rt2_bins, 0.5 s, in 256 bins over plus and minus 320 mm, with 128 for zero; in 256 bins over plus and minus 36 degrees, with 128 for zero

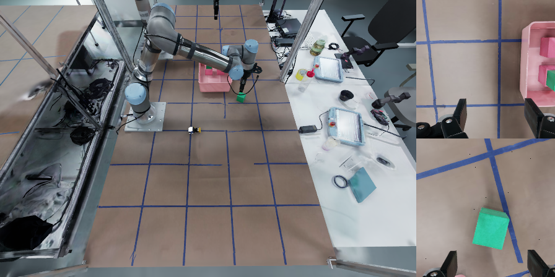R 663 -207 116, 0 0 -100, -27 -96 0, 78. L 484 277 335, 0 0 -100, 0 -100 0, 65. Camera 429 -1117 1012, 0 49 -87, 100 0 0

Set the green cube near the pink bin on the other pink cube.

0 130 127 120 128 127 107 28 128 128 128 128 128 128 64
